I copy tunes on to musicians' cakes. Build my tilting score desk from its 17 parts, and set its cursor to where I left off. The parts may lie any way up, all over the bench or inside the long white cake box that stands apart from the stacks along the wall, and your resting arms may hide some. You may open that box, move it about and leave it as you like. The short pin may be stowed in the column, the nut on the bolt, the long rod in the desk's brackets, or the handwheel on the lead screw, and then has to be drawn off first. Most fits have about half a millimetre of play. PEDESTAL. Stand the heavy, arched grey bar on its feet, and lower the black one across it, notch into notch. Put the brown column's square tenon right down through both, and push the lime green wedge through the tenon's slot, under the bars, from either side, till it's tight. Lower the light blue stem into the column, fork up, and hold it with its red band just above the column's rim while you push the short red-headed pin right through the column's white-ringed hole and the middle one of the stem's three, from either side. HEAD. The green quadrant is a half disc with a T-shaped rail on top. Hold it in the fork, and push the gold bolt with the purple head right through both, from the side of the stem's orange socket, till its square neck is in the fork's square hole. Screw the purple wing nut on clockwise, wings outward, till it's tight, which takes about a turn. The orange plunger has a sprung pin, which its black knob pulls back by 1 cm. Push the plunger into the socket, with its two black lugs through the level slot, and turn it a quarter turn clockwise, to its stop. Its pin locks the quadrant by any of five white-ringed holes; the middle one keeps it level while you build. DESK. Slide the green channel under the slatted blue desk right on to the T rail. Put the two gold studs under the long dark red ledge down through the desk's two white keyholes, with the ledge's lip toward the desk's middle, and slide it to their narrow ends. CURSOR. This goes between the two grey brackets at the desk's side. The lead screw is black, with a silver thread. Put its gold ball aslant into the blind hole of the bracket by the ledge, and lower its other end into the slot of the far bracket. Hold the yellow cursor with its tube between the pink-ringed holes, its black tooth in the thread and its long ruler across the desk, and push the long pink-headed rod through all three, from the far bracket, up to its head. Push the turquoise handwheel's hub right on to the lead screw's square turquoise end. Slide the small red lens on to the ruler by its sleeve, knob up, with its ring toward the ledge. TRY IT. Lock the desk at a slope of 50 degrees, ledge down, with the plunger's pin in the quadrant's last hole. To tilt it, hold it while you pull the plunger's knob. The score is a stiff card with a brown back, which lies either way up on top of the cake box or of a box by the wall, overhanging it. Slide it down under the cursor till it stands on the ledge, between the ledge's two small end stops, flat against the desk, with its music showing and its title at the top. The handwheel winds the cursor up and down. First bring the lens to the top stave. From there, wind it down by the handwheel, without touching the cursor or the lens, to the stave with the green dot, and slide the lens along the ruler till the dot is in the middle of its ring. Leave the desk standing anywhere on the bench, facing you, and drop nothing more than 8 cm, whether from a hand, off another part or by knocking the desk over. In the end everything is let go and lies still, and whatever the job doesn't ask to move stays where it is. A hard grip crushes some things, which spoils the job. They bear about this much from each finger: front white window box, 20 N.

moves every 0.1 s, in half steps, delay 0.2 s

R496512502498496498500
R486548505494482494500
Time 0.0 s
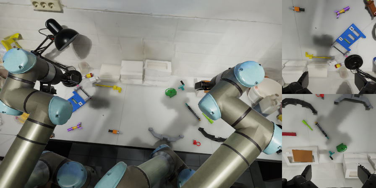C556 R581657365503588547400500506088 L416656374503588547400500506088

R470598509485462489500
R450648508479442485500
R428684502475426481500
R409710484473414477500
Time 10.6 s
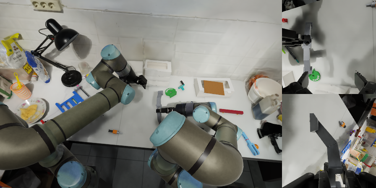C556 R529725373414546520450424460025 L503695392540591506410538521088

L608572459482508493500
L547532482492502498500
L512506495
hold
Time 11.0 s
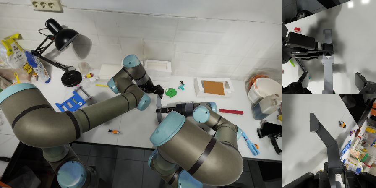C556 R529725373414546520450424460025 L528711384545589490414546520088

hold
hold
L504508494500500500460
L507518486500500498460
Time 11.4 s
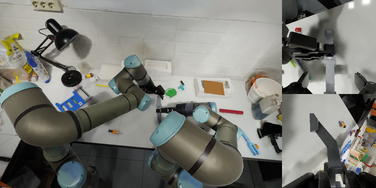C556 R529725373414546520450424460025 L528711384545589490413546520088

L509524480500500498460
L507520484500500500475
L507518486500500500490
L505518486
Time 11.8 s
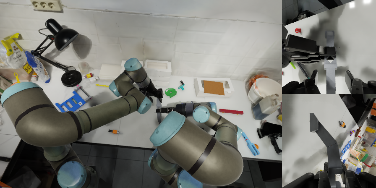C556 R529725373414546520450424460025 L529714381545589490414546520047

L505520484
L505516486
L505514488
L504510492
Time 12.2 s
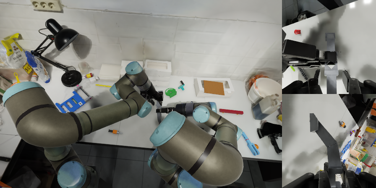C556 R529725373414546520450424460025 L530717379545589490414546520046

L504512496
L504512500
L504516498
L504514498
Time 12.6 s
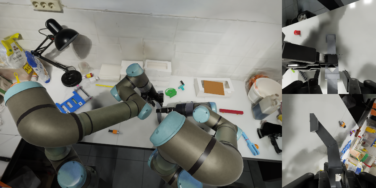C556 R529725373414546520450424460025 L531719378545589490414546520046

L504512498
L504510500
L504510498
L504510498
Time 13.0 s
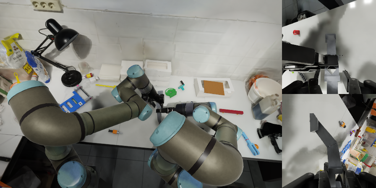C556 R529725373414546520450424460025 L532720378546589490414546520046

L502510498
L502508500
L502508500
L502506500
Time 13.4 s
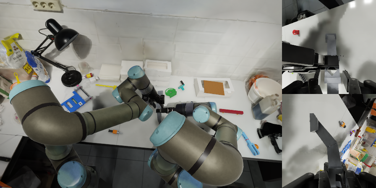C556 R529725373414546520450424460025 L533722378545589490414546520046

L502506500
L502506498
L502508498
L502508498
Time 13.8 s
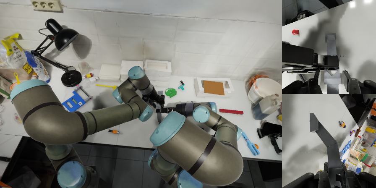C556 R529725373414546520450424460025 L533723378545589490414546520046

L502508500
L502508498
L502506500
L502506498
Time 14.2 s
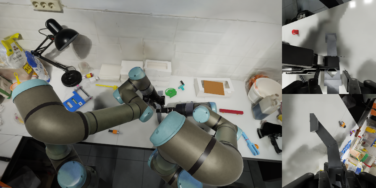C556 R529725373414546520450424460025 L534724377545589490414546520046

L500504500
hold
L498502500500500500460
L500502500500502500460
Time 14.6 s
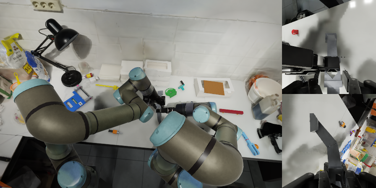C556 R529725373414546520450424460025 L534724377545589490414546520046

L500502500500502500460
L502500500500500500469
L500500500500500500469
L500500500500500500469
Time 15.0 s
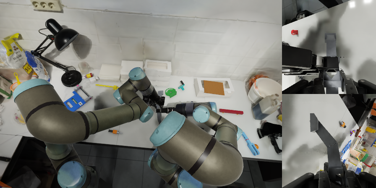C556 R529725373414546520450424460025 L534724377545589490414546521032

hold
hold
hold
hold
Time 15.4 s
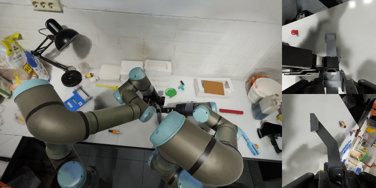C556 R529725373414546520450424460025 L534724377545589490414546521032

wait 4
R500500500500500500514
R500500500500500500509
R500500500500500500509
hold
R502500500
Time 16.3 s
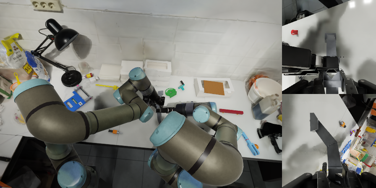C556 R529725373414546520450424460036 L534724377545589490414546521032

hold
R508496498
R514494495
R520490495
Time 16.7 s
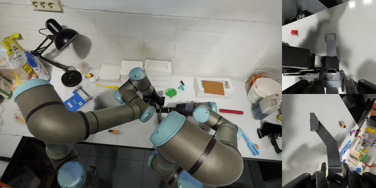C556 R530725372414546520450424460034 L534724377545589490414546521032

R520490497
R518490497
R516492497
R514494497
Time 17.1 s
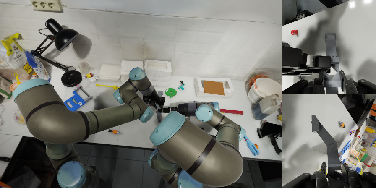C556 R533723372414546520450424460034 L534724377545589490414546521032

R512494497
R512494497
R512494497
R512494497
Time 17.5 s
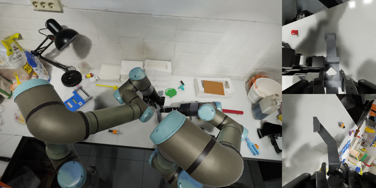C556 R535722371414546520450424460034 L534724377545589490414546521032

R510496498
R508496498
R508496500
R508496500
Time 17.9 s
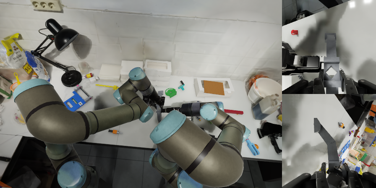C556 R537721371414546520450424460034 L534724377545589490414546521032

R508496500
R506498498
R506498498
R506498500
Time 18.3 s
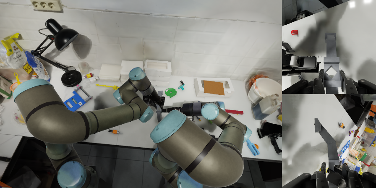C556 R538721371414546520450424460034 L534724377545589490414546521032

R506496500
R504496500
R506498498
R506498498
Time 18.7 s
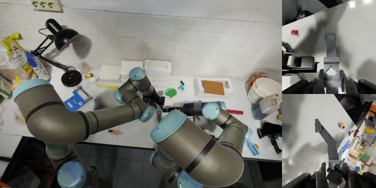C556 R539720370414546520450424460034 L534724377545589490414546521032

R506498498
R504498500
R506498500
R504498500
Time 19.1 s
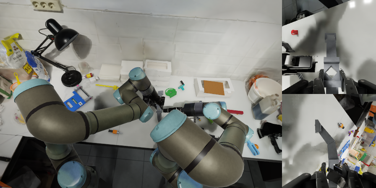C556 R540720370414546520450424460034 L534724377545589490414546521032

hold
hold
hold
hold
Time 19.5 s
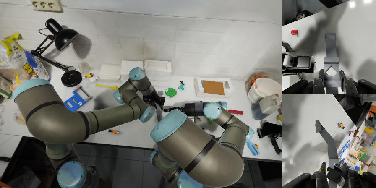C556 R540719370414546520450424459034 L534724377545589490414546520032

L498504502496496502490
L488516509488484505490
L477532519476468509490
L463546528465454514490
L454556532457444518490
L446560535451436522490
L442564535449432525490
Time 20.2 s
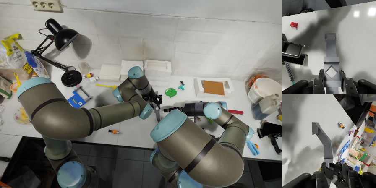C556 R540719370414546520450424459034 L528731381542589484409540489032

L444560533451432524490
L445556529455438522490
L453548522459446520490
L461538518467456516490
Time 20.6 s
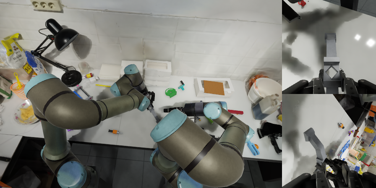C556 R540719370414546520450424459034 L518742387537589473420516443032

L476524509479472511490
L488510505492488506490
L498504500
hold
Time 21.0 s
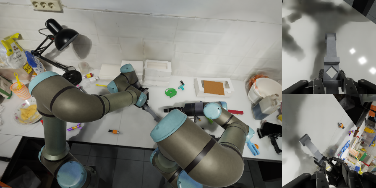C556 R540719370414546520450424459034 L512747390537587467433500426032

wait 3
L500504500
L500504500
L500506500
L500506500
L500508500
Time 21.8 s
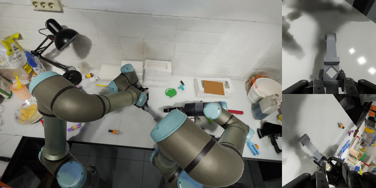C556 R540719370414546520450424459034 L512748390536587467433500426032

L500508500
L498506500
L498506500
L500506500
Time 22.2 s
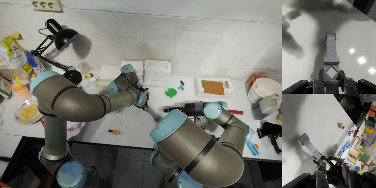C556 R540719370414546520450424459034 L512749390536587467433500426032

L500508500
L500508500
L500508500
L500506500
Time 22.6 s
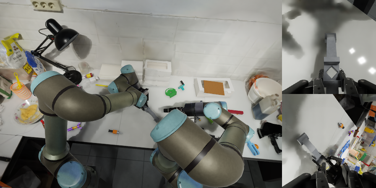C556 R540719370414546520450424459034 L512750390536587467433500426032

L500504500
L500506500
L500506500
L500508500
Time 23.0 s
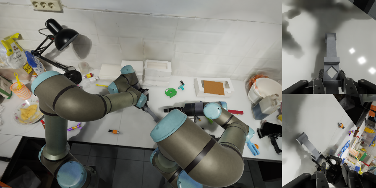C556 R540719370414546520450424459034 L512750390536587467433500426032

L500506500
L500508500
L500506500
L500506500
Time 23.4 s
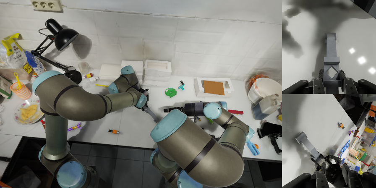C556 R540719370414546520450424459034 L512751390536587467433500426032

L500504500
L500504500
L500504500
L500504500
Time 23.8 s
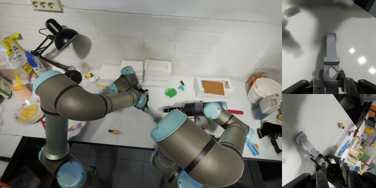C556 R540719370414546520450424459034 L512752390536587467433500426032

L498504500
L500504500
L500506500
L500506500
L500504500
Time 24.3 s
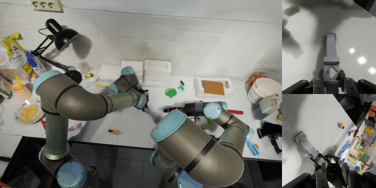C556 R540719370414546520450424459034 L512753390536587467433500426032

L500504500
L500504500
L500500500
hold
L498498500
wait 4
L498498500500500500514
L498498500500500500509
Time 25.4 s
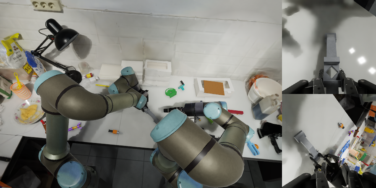C556 R540719370414546520450424459034 L512753390536587467433500426032

L500498500500500500509
hold
hold
L500500500
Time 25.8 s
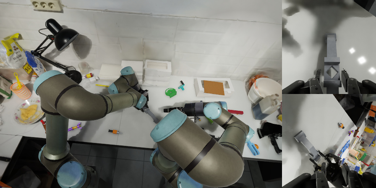C556 R540719370414546520450424459034 L512753390536587467433500426040

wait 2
L496494504
L494488506
L489474511
L487466513
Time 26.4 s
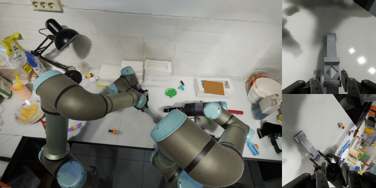C556 R540719370414546520450424459034 L511752390536587467433500426040

L483430517
L481402519
L487424513
L492470506
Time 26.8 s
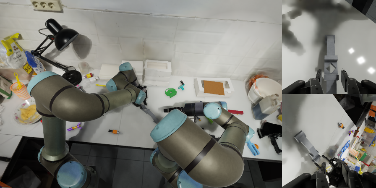C556 R540719370414546520450424459034 L509741393536587467433500426040

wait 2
R506500500
R520504501506498498500
R542510504512494493500
R564514505519492489500
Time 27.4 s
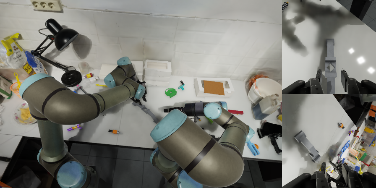C556 R541719370414546520449424459034 L508737393536587467433500426040

R584518504523490485500
R602522499527488483500
R618528494531484478500
R632532487533482478500
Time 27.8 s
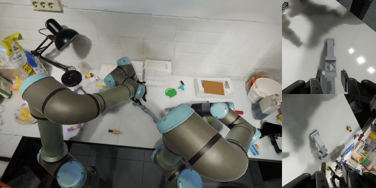C556 R555723371417551522446435446034 L508737393536587467433500426040

R641534479535480476500
R647536469533478476500
R650538457533476474500
R650540449533474476500
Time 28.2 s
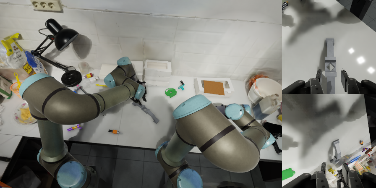C556 R581728367422558524446457427034 L508737393536587467433500426040

R645540439531474476500
R637538433529474479500
R629536428525476479500
R616534426523476481500
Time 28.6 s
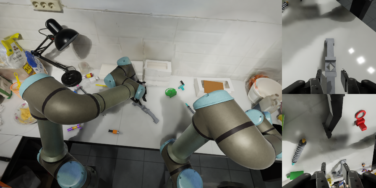C556 R607735356427565523455481413034 L508737393536587467433500426040

R603532429521478483500
R587530434517480487500
R571524442513484489500
R552518455510488494500
